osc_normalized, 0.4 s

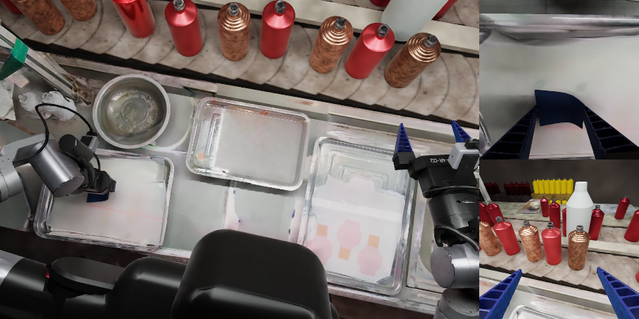R 439 -325 305, 93 25 -26, 25 -97 -1, 103. L 201 394 24, 0 0 -100, 10 -99 0, 62. Camera 142 1 1076, 20 4 -98, 20 -98 0

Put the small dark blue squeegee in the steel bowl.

[0.000, 0.000, 0.000, 0.000, 0.000, 0.000, -1.00, 0.086, -0.019, 0.297, -0.004, -0.011, 0.000, -0.12]
